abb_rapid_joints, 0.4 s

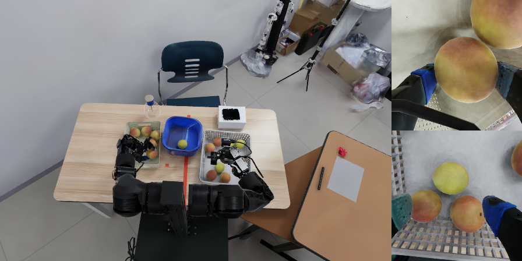R joints 20 43 -36 94 51 -29 -70, 282 -185 108, 22 5 -98, 0 -100 -5, 64. L joints -41 -19 11 22 -66 12 64, 342 185 35, 16 -49 -86, 68 -57 46, 51. Camera -185 -45 1231, 49 0 -87, 3 -100 2
T_ROB_R: MoveAbsJ [19.6,43.1,-36.4,93.9,50.8,-29.0,-70.2], vmax, fine, tool0;
T_ROB_R: g_MoveTo 64.3;
T_ROB_L: MoveAbsJ [-40.8,-19.3,11.5,21.5,-66.2,12.1,64.4], vmax, fine, tool0;
T_ROB_L: g_MoveTo 51.2;

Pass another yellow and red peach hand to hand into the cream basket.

T_ROB_R: MoveAbsJ [18.4,37.6,-38.4,83.5,49.6,-25.3,-62.5], vmax, fine, tool0;
T_ROB_R: g_MoveTo 63.3;
T_ROB_L: MoveAbsJ [-36.7,-21.3,10.9,31.5,-66.8,17.1,67.5], vmax, fine, tool0;
T_ROB_L: g_MoveTo 66.2;
